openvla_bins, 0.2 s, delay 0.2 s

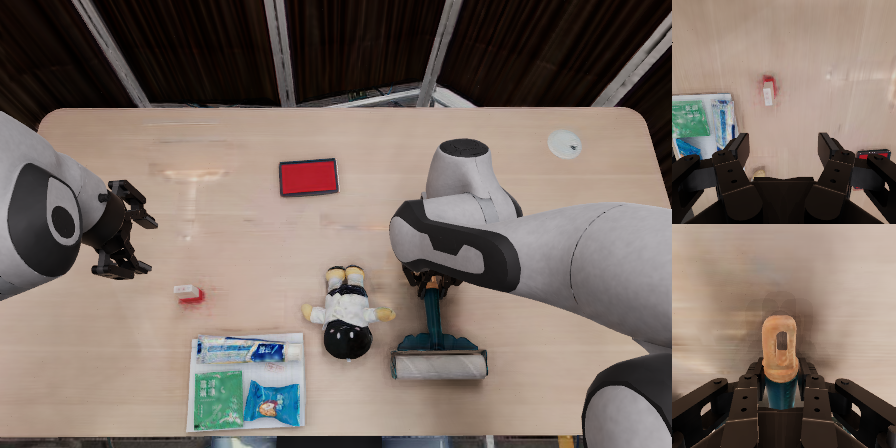R 185 128 889, 0 73 69, 100 0 0, 27. L -293 33 707, 17 36 92, -1 -93 37, 62. Camera 901, 0 -37 -93

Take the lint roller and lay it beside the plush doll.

128 128 128 128 128 128 1 128 128 128 128 128 128 186
